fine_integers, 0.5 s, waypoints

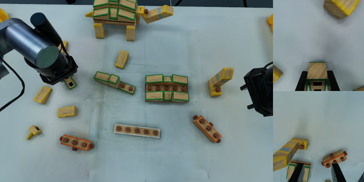R 285 -328 152, 0 0 -100, -98 -18 0, 47. L 387 264 28, 5 3 -100, 56 -83 0, 31. Camera 154 0 623, 29 0 -96, 2 -100 1
28497,-32850,15168,-24090,20144,21,4682,38740,26395,2838,-29884,-9132,-883,3115

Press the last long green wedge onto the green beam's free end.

28212,-31092,16419,-23743,19305,1201,4752,38601,26306,4885,-29888,-9202,-871,0
